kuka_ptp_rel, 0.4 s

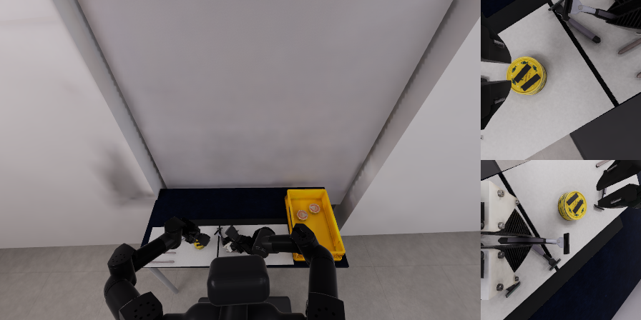R joints -69 -17 117 -77 -81 12 -16, 501 100 89, 41 51 -76, 83 -55 8, 13. L joints -57 48 -85 -81 -22 5 -55, 500 273 126, 17 -6 -98, -84 51 -18, 22. Camera -55 -47 1398, 69 4 -73, 2 -100 -4

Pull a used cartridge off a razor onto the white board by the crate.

R: GRIP(0.0)
L: PTP_REL {A1 0.32, A2 -1.09, A3 1.44, A4 -1.60, A5 -1.96, A6 0.77, A7 -0.90}
L: GRIP(22.6)
